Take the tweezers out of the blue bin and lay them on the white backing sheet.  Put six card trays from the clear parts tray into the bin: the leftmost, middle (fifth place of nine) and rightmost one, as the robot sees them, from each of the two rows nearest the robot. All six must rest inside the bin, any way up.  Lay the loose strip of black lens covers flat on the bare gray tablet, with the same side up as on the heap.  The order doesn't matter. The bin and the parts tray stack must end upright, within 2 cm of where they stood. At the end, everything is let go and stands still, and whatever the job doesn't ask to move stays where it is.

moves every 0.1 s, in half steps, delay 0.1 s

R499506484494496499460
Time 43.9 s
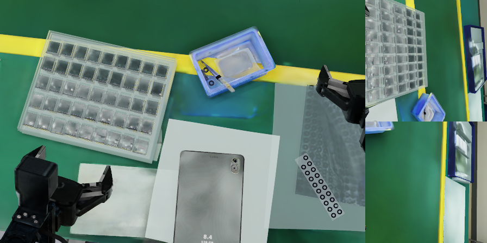C577 R575692316498557582600502502107e572658190 L458693277522558578596501472107e427632156

R495512466486492495460
R493520444475486492460
R490524431471482491465e565484488
R491526424469480491478e572482492
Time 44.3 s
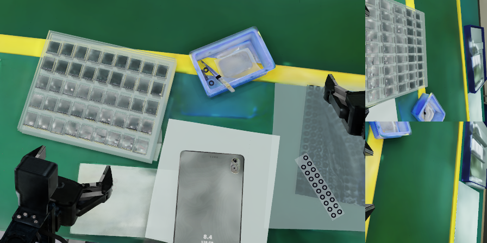C577 R573696306493569572600500510057e578657189 L458693277522558578596501472107e427632156

R495528420467478487488
R491526421467478489500
R489524425469478489500
R491524426469480489500
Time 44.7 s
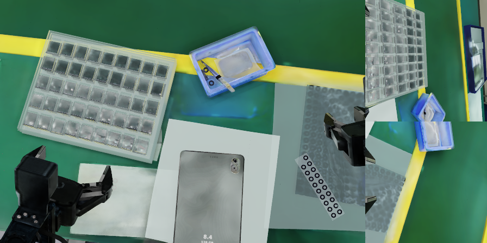C577 R572702290490585552597496525045e589654189 L458693277522558578596501472107e427632156

R489524427469480491500
R490522429469480491500
R497524426467480487500e612438556
R507530419462478483500e607434569
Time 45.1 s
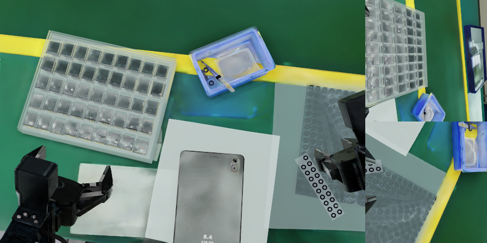C577 R568707278488593535593498536045e598650192 L458693277522558578596501472107e427632156

R510534411458476482500e591434576
R516548428467482485500e569446558
R520558456481490490500e545460536
R514536481493494495500
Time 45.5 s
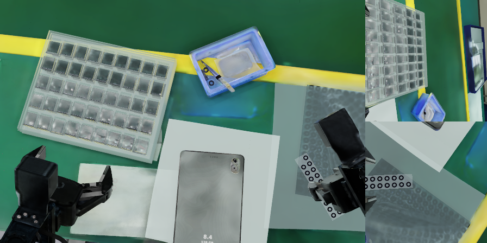C577 R568716264492599514588500547045e611641202 L458693277522558578596501472107e427632156

R503510494
hold
hold
hold
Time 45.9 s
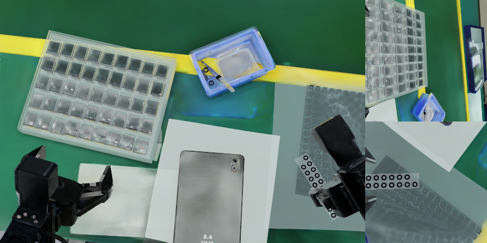C577 R568717263493599513587500549045e612640204 L458693277522558578596501472107e427632156

hold
R502512500493500495500
R502524502487500491500
R492530505483500493500
R493530507483500493500e479506558
R495526507490500495500e498492548
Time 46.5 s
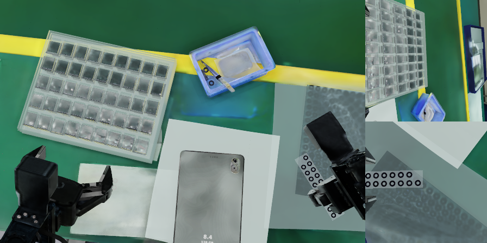C577 R569722262498600503587500549045e609642208 L458693277522558578596501472107e427632156

R503522510
R505520506
R502520500
R502512500e511486513
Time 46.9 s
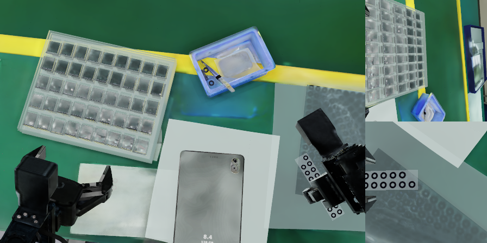C577 R569727263500600500587500549045e609641214 L458693277522558578596501472107e427632156

R502506498e511486513
hold
hold
hold
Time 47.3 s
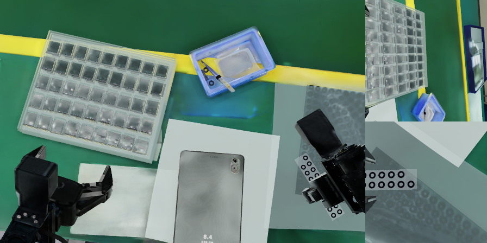C577 R569728264500600500587500549045e610640215 L458693277522558578596501472107e427632156

R502500498498500500476
R502500498500500500476
R498500496500500500483
R495502494498500500494e507492507
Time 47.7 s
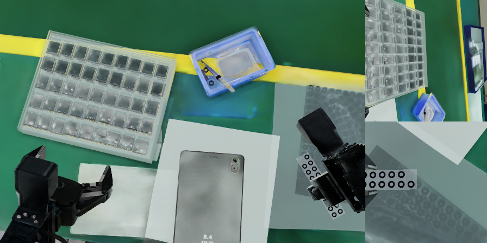C577 R569727264500600501587499549028e610639216 L458693277522558578596501472107e427632156

R495502494498500500494e507492507
R498502496498498500494
R497502494498498500504
R497502494
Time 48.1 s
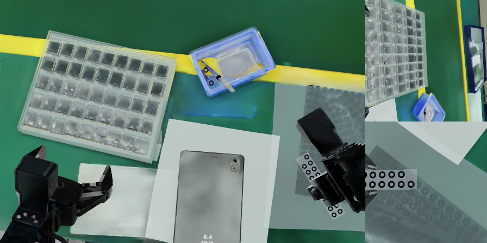C577 R569727264501600500587499549028e611638217 L458693277522558578596501472107e427632156

R498502496
R498502496
R497502494
R497502494
R498502496
R498502496
R497502494
R497486494
R498470496
R494444499
R490424501e527470510
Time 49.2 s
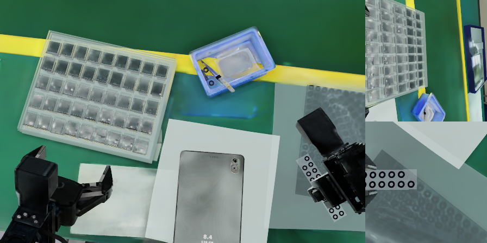C577 R569723263501600499587500550028e612638217 L458693277522558578596501472107e427632156

R458444498502506502500e514480519
R436466498504508498500
R409488488500508500500
R398496487500508502500
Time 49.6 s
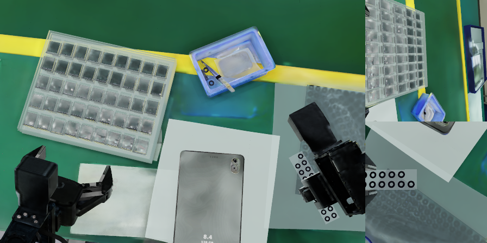C577 R557713261501600500590499544028e611637220 L458693277522558578596501472107e427632156

R398500487500508502500e462522524
R396500483500508504500e462518526
R400498487500506502500
R398496487500508502500
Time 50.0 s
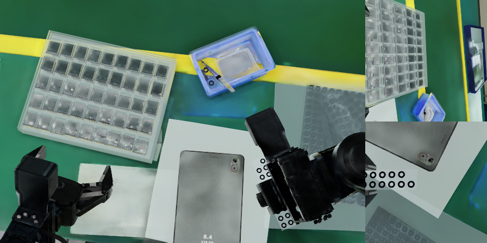C577 R539714259501600500593499537028e603642223 L458693277522558578596501472107e427632156

R396498485500508502500
R396498479498508504500e448518527
R406510480498508504500e453510530
R421520489502504500500
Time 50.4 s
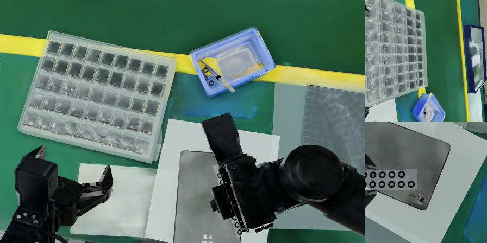C577 R522714256500600499595500531028e593647226 L458693277522558578596501472107e427632156

R451534494
R475542494
R496538496e497494514
R496528496e502490518
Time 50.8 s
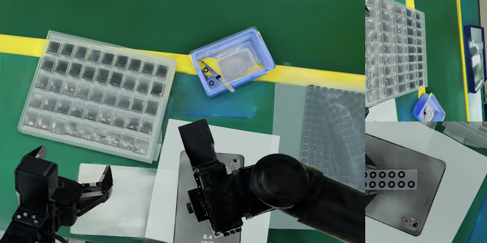C577 R514722255500600500596500529028e587648229 L458693277522558578596501472107e427632156

R500512504
R502502504
hold
hold
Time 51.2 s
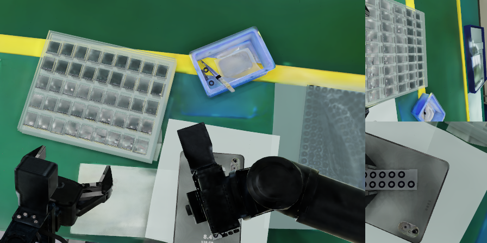C577 R514724255501600500595499530028e587648231 L458693277522558578596501472107e427632156

R500498502500500502517
R500498502500500502517
R500500502500500500513
hold
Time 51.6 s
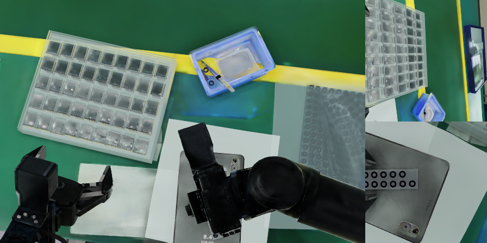C577 R514724255500600500595500530042e587647230 L458693277522558578596501472107e427632156

hold
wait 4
R498480500
R498462500
R498440502506498503500
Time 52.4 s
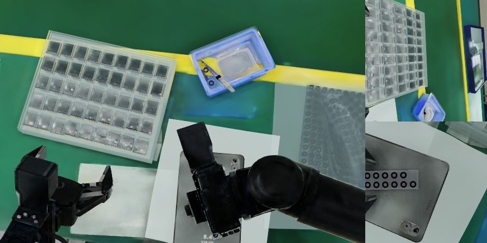C577 R513720255500600500595500530043e589646231 L458693277522558578596501472107e427632156

R504428504512496505500e537476513
R508418521519490508500e549462526
R514416543523486510500
R521448576523486510500
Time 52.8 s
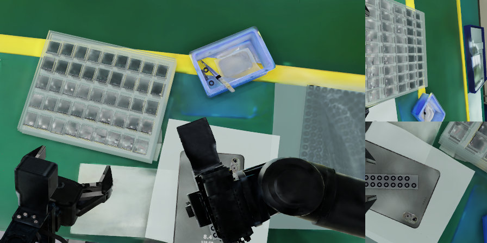C577 R514705259494599511593501536043e594642234 L458693277522558578596501472107e427632156

R525482598521488510500
R534502611521492506500
R534506611521492506500
R532506610521492506500
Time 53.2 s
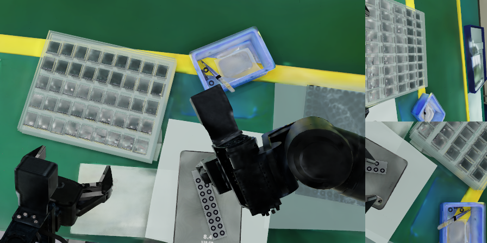C577 R517703279485596524589503545043e599635239 L458693277522558578596501472107e427632156

R532506610519492506500
R532506608519492506500
R534506607519492506500
R528506588514494505500
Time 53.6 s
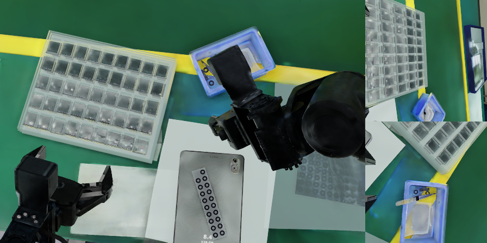C577 R522705300477591535586502551043e601631243 L458693277522558578596501472107e427632156

R524506570512496503500
R513504535506498501500
R507502509
hold
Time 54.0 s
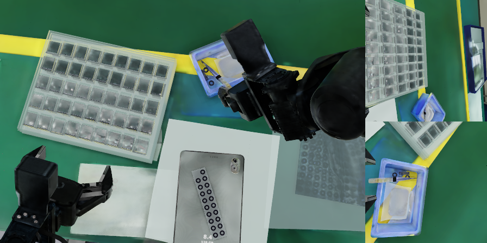C577 R525705309475588540585500553043e601629245 L458693277522558578596501472107e427632156

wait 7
R496516504500496500500
R495532509500490500500
R493534509500492500500
R491530509500494500500
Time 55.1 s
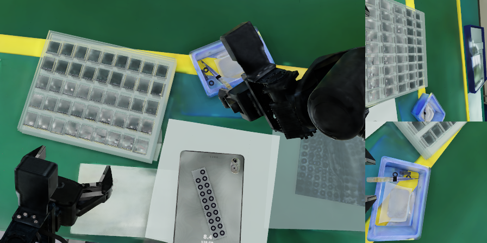C577 R525710310474588539583500556043e600629246 L458693277522558578596501472107e427632156

R489526509
R491524509
R492514505
R494506501
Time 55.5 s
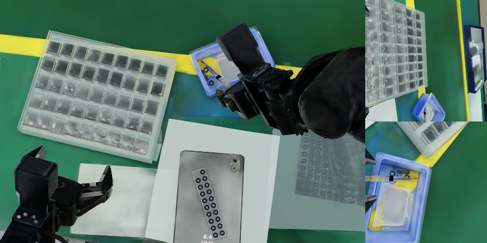C577 R524715312473588538582500557043e597630247 L458693277522558578596501472107e427632156

R494500499
R494500499
R496500498
R496500498
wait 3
R498500498500500500460
R498500498500500500460
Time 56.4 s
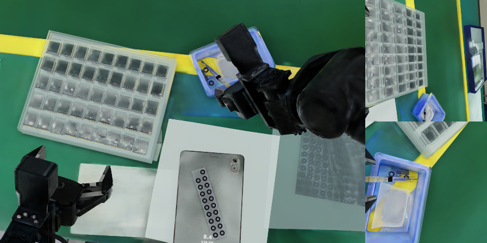C577 R524715312473588538582500557032e597630247 L458693277522558578596501472107e427632156

R500500500500500500469
R502500500500500500489
R502500500500500500493
R500500500500500500493
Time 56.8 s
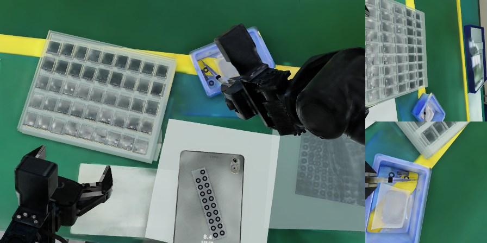C577 R524715312473588538582500558008e597630247 L458693277522558578596501472107e427632156

R502500500500500500493
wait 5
R504484496 L494502503498508502460
R505466491502500502493 L490506505496516504460
R509444491513502509493 L479508512497524508460e421498539
R513432491523502514493 L475510516495532509460e410496550
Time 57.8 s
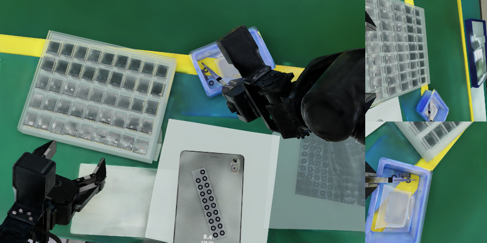C577 R524708310470586541582501558008e601629244 L457694277529560574593502462068e420632160

R495448462522492516493 L469512517495536512473
R473466440518484516493 L468510519495534510484
R444494419511474515493 L467512517495536510495
R429514408507470511493 L468510519495536512500
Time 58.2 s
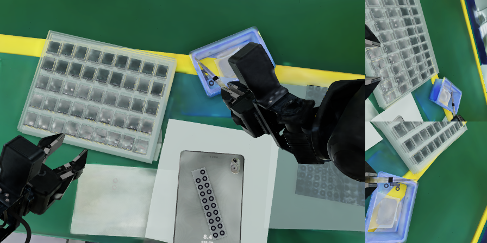C577 R520700303459576550577500564008e609628237 L453696279542565563581505442042e407630169

R421522403505468512493e491532471 L470510519495536512500
R417520405505468512493e485536471 L470510521495536510500
R415520403505468514493 L468512521495536510500
R413518403505468514493 L468512519495536510500
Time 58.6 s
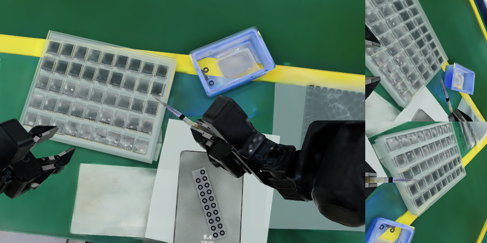C577 R503704284440568542558501581008e608634232 L447699282553572546560507420041e394627182

R417520403505468512493 L468512519495536510500
R415518405505468512493 L470512519495536510500
R424526412505470512493 L470512519495536510500
R430532418505470510493 L469512517493536511500
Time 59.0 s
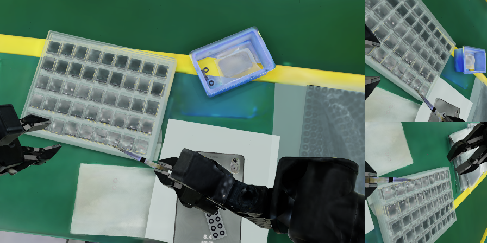C577 R488707267427561531539501592008e603639230 L441701285558577528537506407041e386623196

R450548436503478506493e465532485 L469514517493536513500
R464556453500484502493e464532483 L472512519495536510500
R479562468498488500493 L472512519495536510500
R482556478498490500493 L470512521495536510500
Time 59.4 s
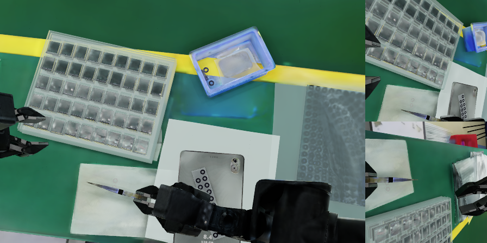C577 R481716257422559522527500596008e598643228 L436704287557581511514504401041e382620207

R491548487 L470512521495536510500
R493536493 L472512523495534510500
R496518496 L478514520495532509500
R498506496 L484514520497530506500
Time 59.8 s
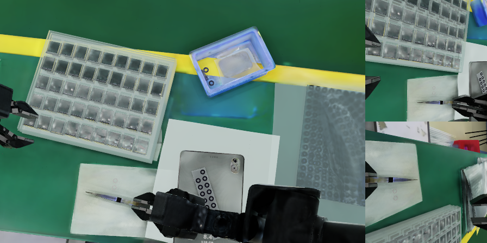C577 R479724255422559519524500597008e594646227 L430707289552585493488499401041e383622218

R496500498 L489526515498518504500
L491536515500506502500
L497526506
R496498498 L500510502
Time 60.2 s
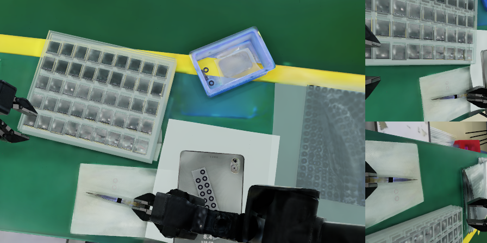C577 R479725255422559519524500597008e593646227 L428713291548587486477497403041e387627224

hold
hold
hold
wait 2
R500500500500500500537
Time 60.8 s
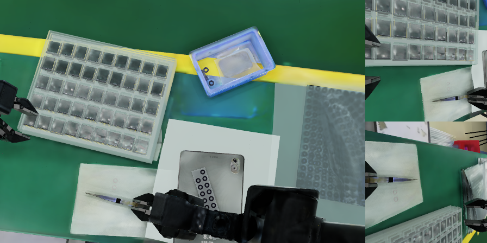C577 R479724255421559519524500597008e593647227 L428713292548587486477497403041e388627224

R500500500500500500537
R500500500500500500530
R500500500500500500511
hold
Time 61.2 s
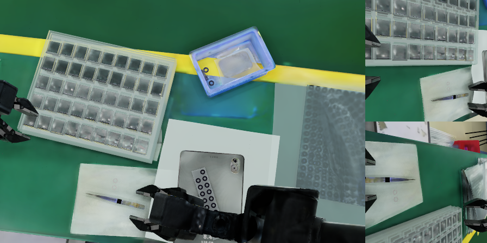C577 R479724255421559519524500597043e593647227 L428713292548587486477497403041e388627224

hold
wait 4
R500480500
R500460500
R503432508500510498500
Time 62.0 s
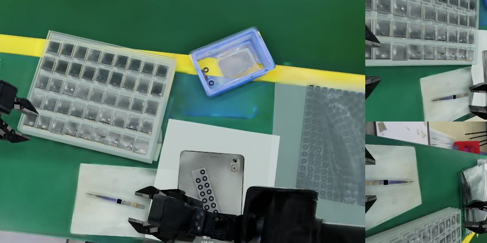C577 R478721253421559518523501597044e595646227 L428713292548587486477497403041e388627224

R507414513500522496500
R522406516498530496500
R544410518496534496500
R579442525496534496500
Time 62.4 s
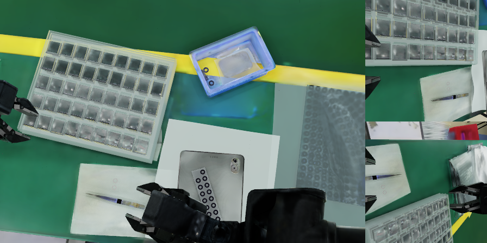C577 R483704256429563532542502591044e601642225 L428713292548587486477497403041e388627224

R601468531496532496500e565474446
R620490535493534493500e567468440
R617490534493534493500
R617492534495532492500
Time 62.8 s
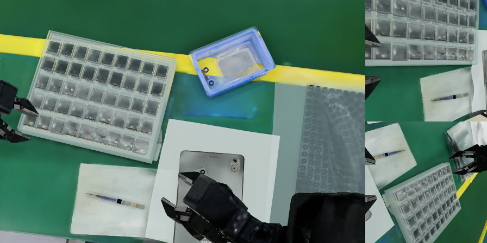C577 R503699262439566544562504579044e613636216 L428713292548587486477497403041e388627224

R617490534495532494500
R619490533495534492500
R619490533495534492500
R617490534495532494500
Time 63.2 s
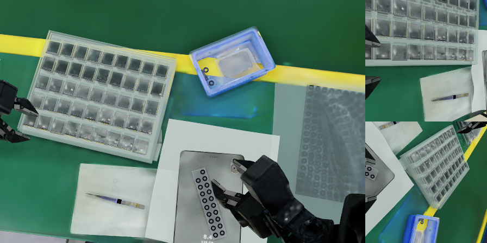C577 R525697268453570554578504562044e623627209 L428713292548587486477497403041e388627224

R622490535495532492500
R622490535495532492500e533448467 L498516502
R620488535497532492500e529448469 L496532504
R619490531495534492500 L498528502
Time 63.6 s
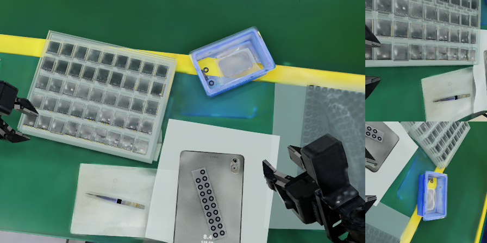C577 R545695274466573559589504546044e629617204 L427715292548587486477497403041e389628225

R619490531495532492500 L498516502
R601490531497526492500 L498512502
R585492524497522492500 L500514502
R547494514500512496500 L500512500
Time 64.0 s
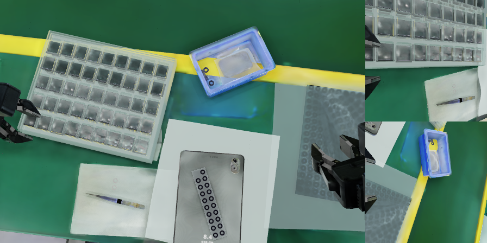C577 R564694279482577562596502527044e633608201 L427718293548586486477497403041e391631226

R523494510 L500508496
R507496505 L499508494
R504498504 L497508494
R504498504 L497508494
R504498504 L499508494
R504498504 L499508494
L497508494
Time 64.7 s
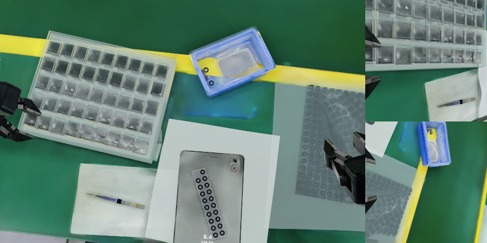C577 R569693280485577562597500523044e634606201 L427718293549586486477498403040e391631226

L497508492
L499508492
L499508494
L497508494
L497508492
L497504486
L496502482
L494504476
L492504477
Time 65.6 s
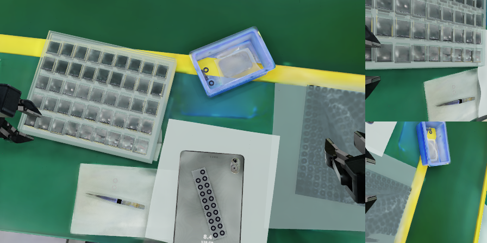C577 R569693281485577563597500523044e634606201 L428718292549586487477498403040e390630225

L492498483
L493490489
L496492504
L502496520
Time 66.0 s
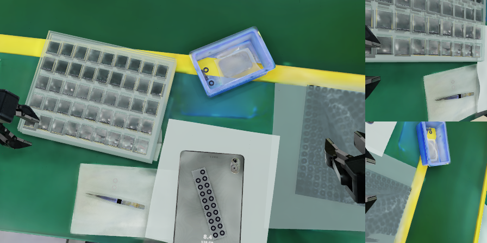C577 R569693281485577563597500523044e634606201 L427717290548586486477497403040e389629224

L504500524
L506502520
L500502526
L499504534
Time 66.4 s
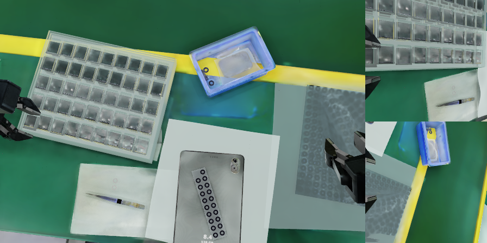C577 R569693281485577563597500523044e634606201 L427717294548587486477497403040e391631227

L496508526
L497512512
L498512498
L497510492
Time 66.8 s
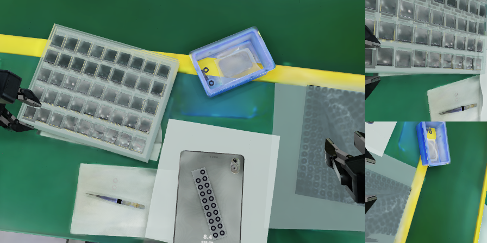C577 R569693281485577563597500523044e634606201 L427718298548586486477498403040e394633230

L497510486
L499508484
L498506480
L498502478
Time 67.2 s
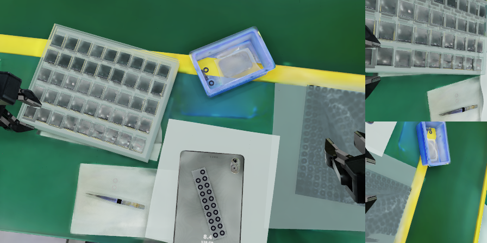C577 R569693281485577563597500523044e634606201 L427719297549586487477499403040e393633229

L498500480
L498500482
L497494486
L497488488
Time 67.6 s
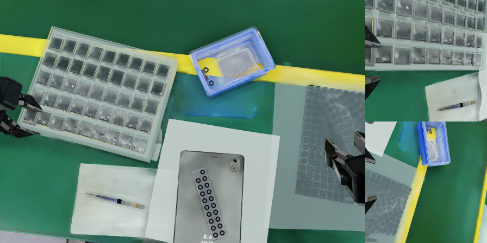C577 R569693281485577563597500523044e634606201 L428718295548586486477497403040e392632227

L495482488
L495482488
L495484486
L495486484
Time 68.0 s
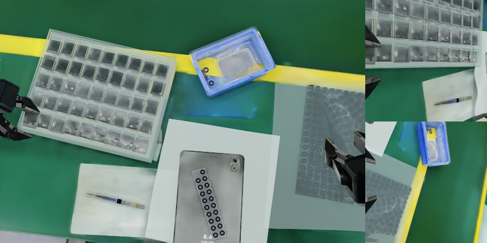C577 R569693281485577563597500523044e634606201 L427715293548586486477497403040e390629225

L494488482
L492492481
L495496486
L495500492
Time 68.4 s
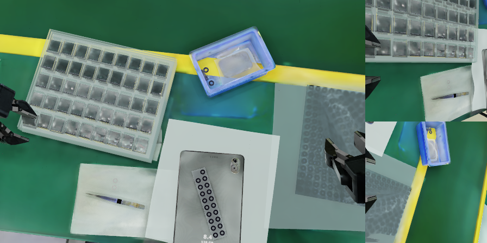C577 R569693281485577563597500523044e634606201 L427712290548586486477498403040e387627223

L496502496
L498502496
L498502496
L498502496
L498502496
L498502498
L498500498
hold
L497500492
L495498488
L495498486
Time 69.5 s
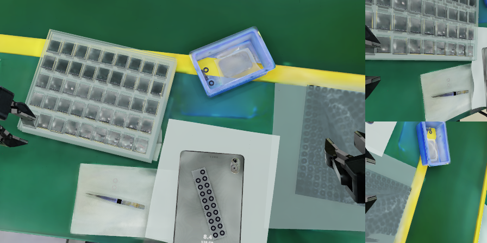C577 R569693281485577563597500523044e634606201 L427712289548586486477497403040e386625222

L495498484
L497494490
L500488498
L503488512
